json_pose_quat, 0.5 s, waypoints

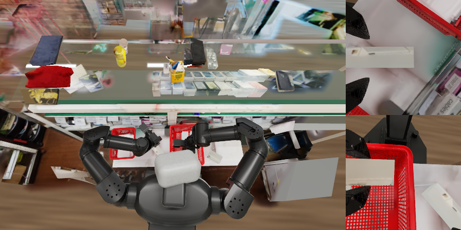R 240 -61 102, -24 23 -94, 97 10 -22, 51. L 317 161 85, 8 8 -99, 67 -74 0, 75. Camera 51 7 1280, 40 2 -92, 6 -100 0
{"right": {"position": [0.240, -0.061, 0.102], "rotation": [0.170, -0.672, -0.720, -0.004], "gripper": 0.051}, "left": {"position": [0.317, 0.161, 0.085], "rotation": [0.022, -0.931, -0.360, -0.051], "gripper": 0.075}}

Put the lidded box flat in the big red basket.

{"right": {"position": [0.238, -0.061, 0.087], "rotation": [0.172, -0.676, -0.717, -0.006], "gripper": 0.010}, "left": {"position": [0.316, 0.161, 0.085], "rotation": [0.022, -0.932, -0.359, -0.051]}}
